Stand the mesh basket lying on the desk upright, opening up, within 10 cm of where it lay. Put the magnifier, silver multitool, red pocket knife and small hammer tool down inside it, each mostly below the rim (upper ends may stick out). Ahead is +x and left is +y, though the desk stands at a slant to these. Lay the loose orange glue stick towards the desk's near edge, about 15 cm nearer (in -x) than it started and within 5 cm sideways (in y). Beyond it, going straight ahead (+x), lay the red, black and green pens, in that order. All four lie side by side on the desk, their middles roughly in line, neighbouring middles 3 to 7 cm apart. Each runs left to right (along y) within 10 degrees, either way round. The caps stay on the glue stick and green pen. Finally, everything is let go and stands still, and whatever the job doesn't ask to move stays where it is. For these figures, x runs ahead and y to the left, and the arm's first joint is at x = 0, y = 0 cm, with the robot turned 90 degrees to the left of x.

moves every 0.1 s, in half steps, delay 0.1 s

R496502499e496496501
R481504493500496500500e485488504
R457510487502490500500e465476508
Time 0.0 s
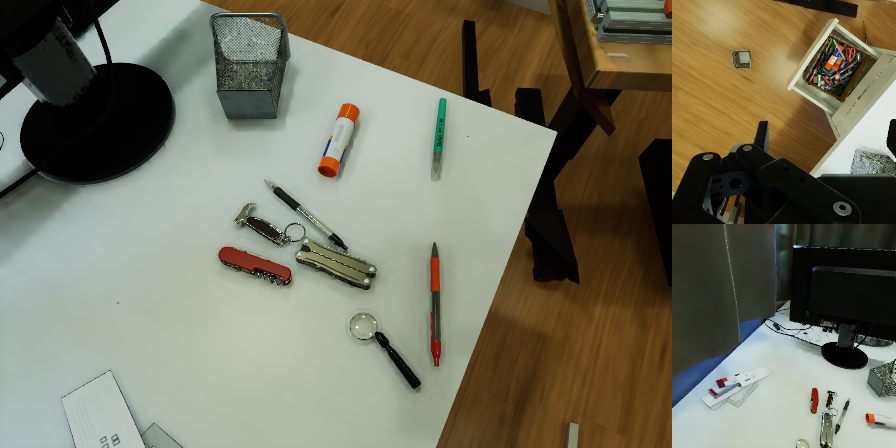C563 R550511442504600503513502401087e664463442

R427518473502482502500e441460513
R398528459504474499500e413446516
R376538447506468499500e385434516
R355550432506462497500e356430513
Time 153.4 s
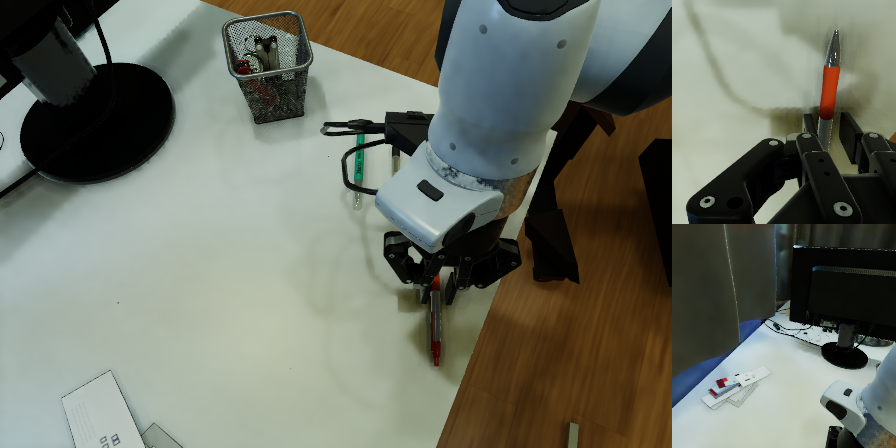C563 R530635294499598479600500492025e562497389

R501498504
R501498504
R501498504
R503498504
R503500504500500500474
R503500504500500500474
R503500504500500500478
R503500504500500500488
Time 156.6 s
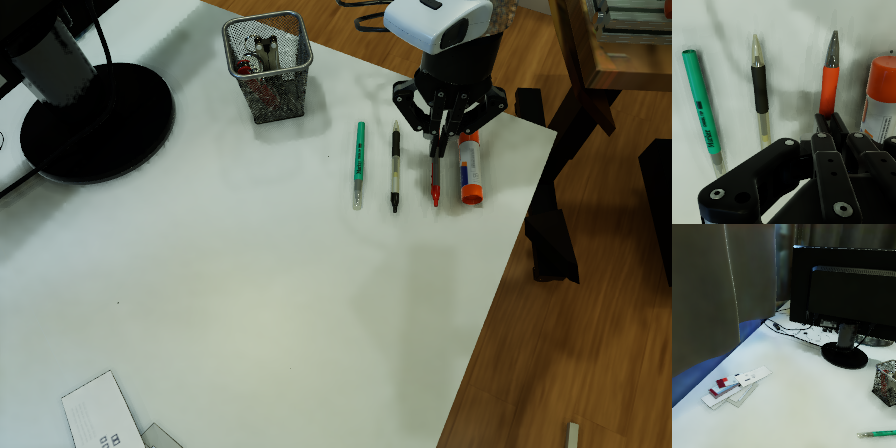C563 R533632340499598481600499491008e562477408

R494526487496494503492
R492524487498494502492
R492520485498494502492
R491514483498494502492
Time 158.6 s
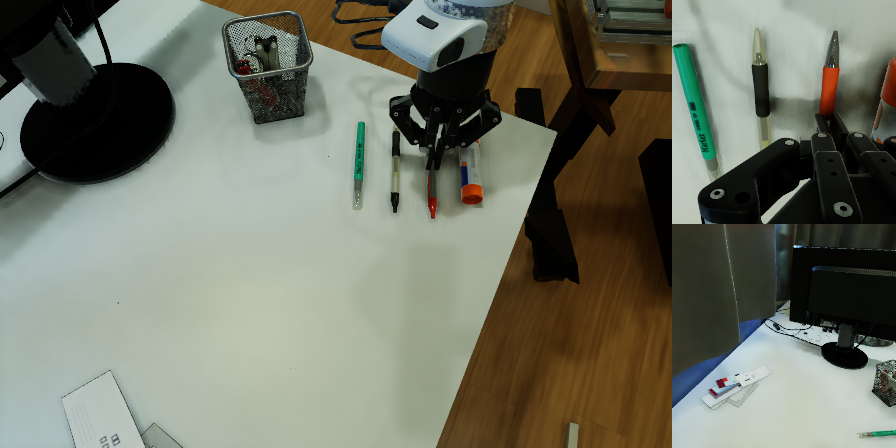C563 R533635338498598479600500493008e561480406

R500498502500500500517
R500498502500500500517
R500498502500500500516
R500498502500500500508
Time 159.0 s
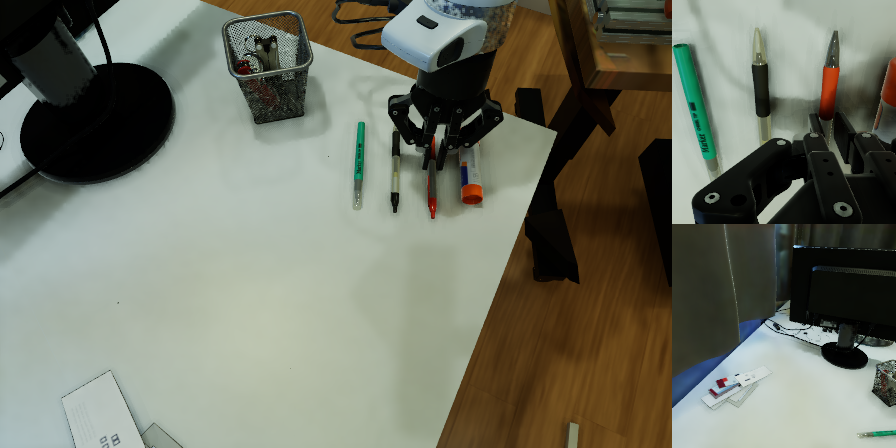C563 R533635338498598479600500493021e561480406

hold
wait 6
R502460502
R503424504
R518384513502500498540
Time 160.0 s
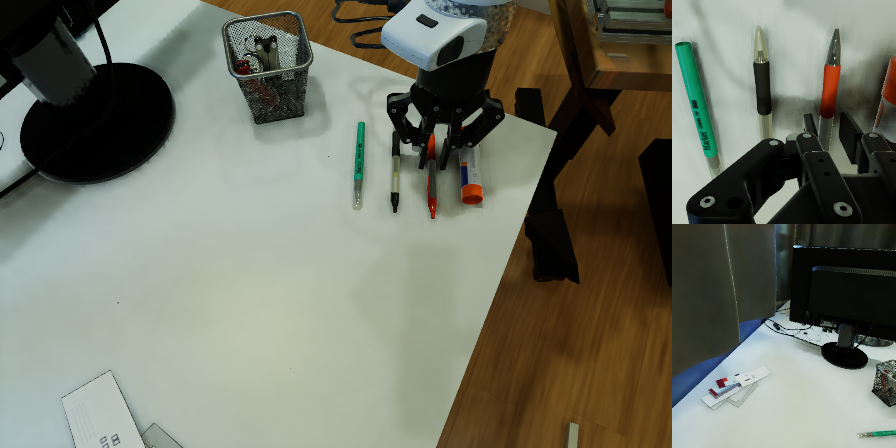C563 R532634338498598478600501493024e562479407

R535356529504498497540
R554348548506498499540
R569348564506498499540
R574366569508498501540
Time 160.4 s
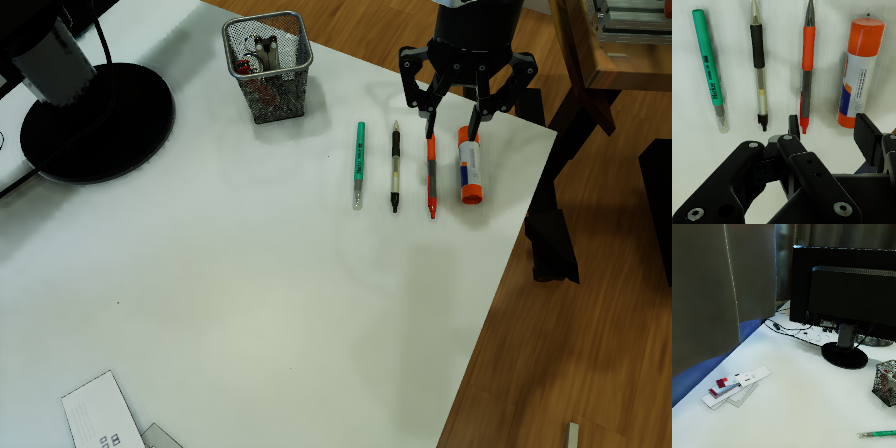C563 R537612338499597476600499492055e571465418

R570382572509498503532
R546424561511498502523
R526460550511498504514
R510484535509498503505
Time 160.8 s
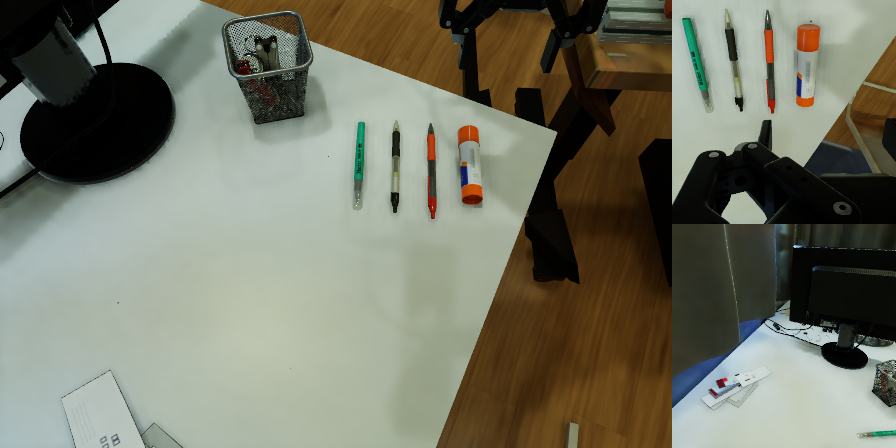C563 R545599343499597476600499493085e584455427

R503494520
R500496510
R499496504
R500494500
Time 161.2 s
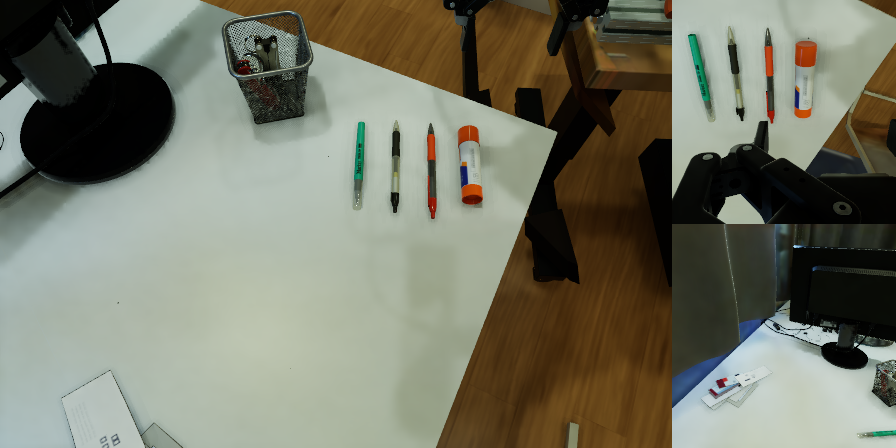C563 R546598347499598479600500493087e589453427

R500494498
R499494496
R497496496
R497496496
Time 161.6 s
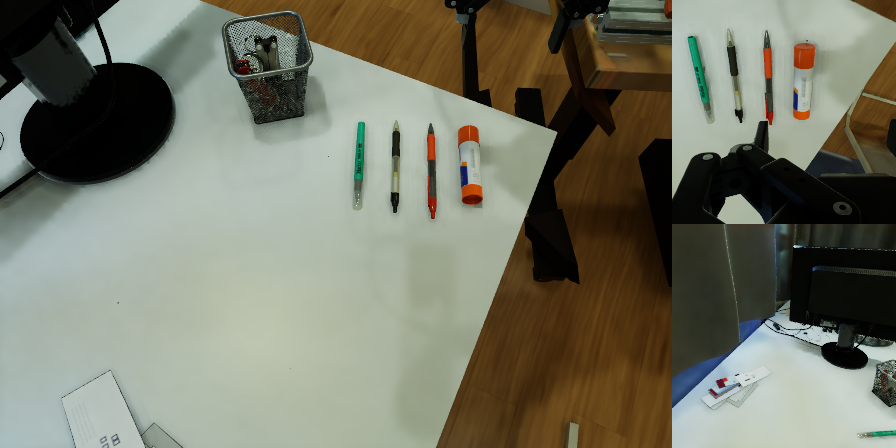C563 R546598347499598479600500494087e589453427

R497498496
R497498496
hold
hold
hold
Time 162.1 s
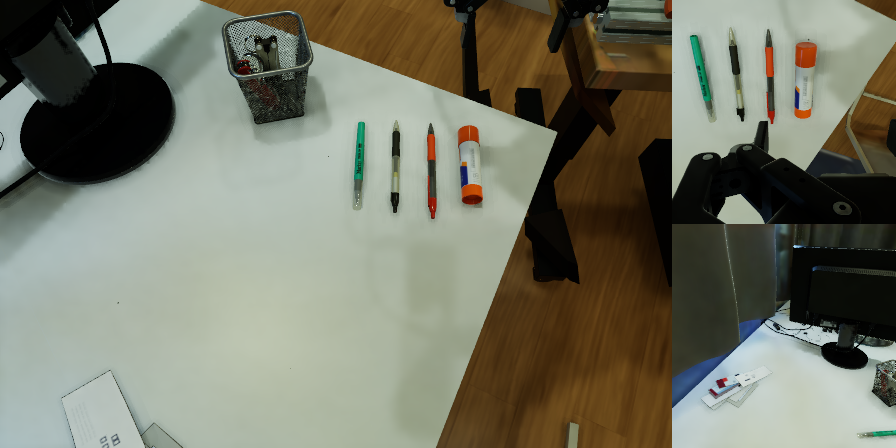C563 R546597347499598479600500493087e590453427

hold
hold
hold
hold
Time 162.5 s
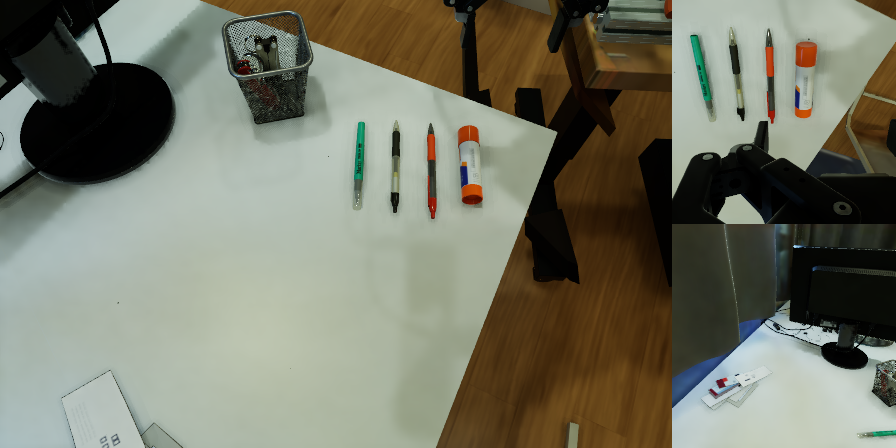C563 R546597347499598479600500493087e590453427

hold
hold
hold
hold
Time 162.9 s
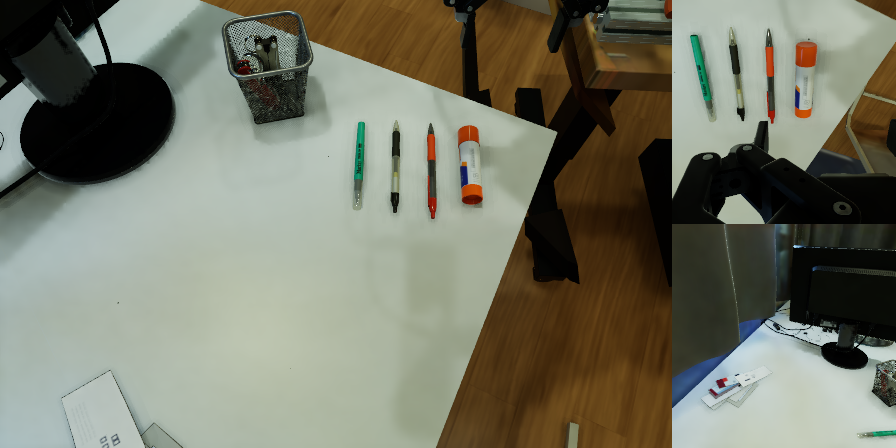C563 R546597347499598479600500493087e590453427

hold
hold
hold
hold
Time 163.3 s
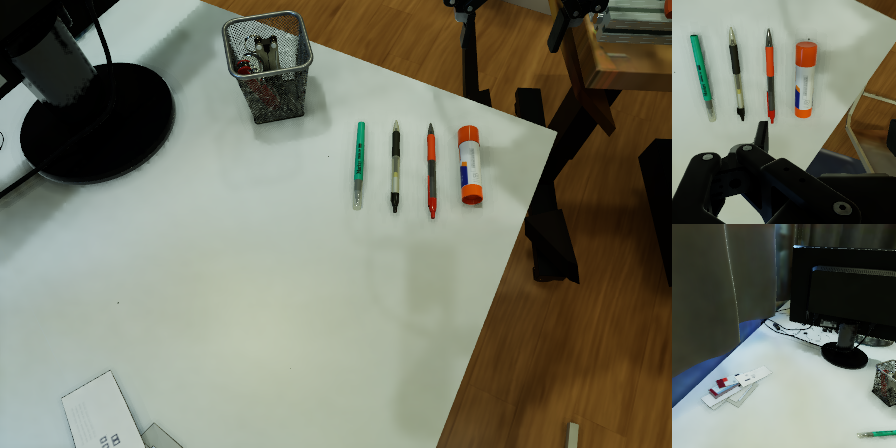C563 R546597347499598479600500493087e590453427

done
